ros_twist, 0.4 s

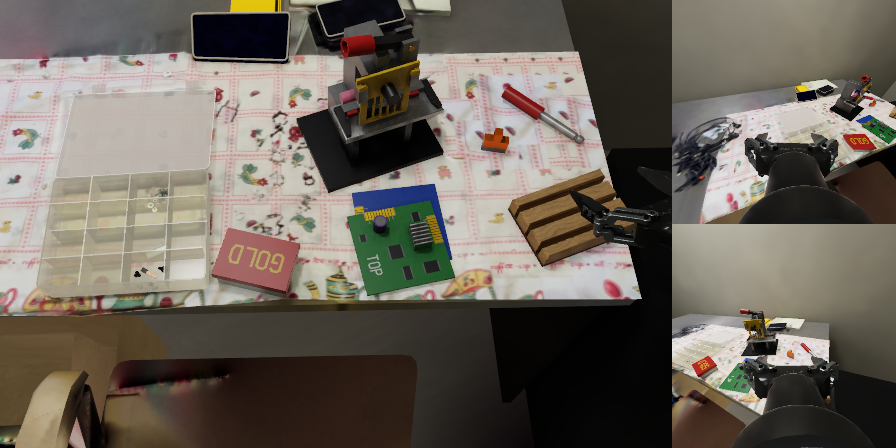R 515 -345 191, 83 33 -45, 32 -94 -10, 101. L 534 446 233, 74 -30 -60, -37 -93 1, 101. Camera 111 13 876, 47 -3 -88, -7 -100 0

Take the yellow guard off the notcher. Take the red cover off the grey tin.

right_twist: {linear: {x: 0.098, y: 0.179, z: -0.006}, angular: {x: 0.00, y: -0.10, z: 0.06}}
right_gripper: {position: 0.101}
left_twist: {linear: {x: 0.000, y: 0.000, z: 0.000}, angular: {x: 0.00, y: 0.00, z: 0.00}}
left_gripper: {position: 0.101}
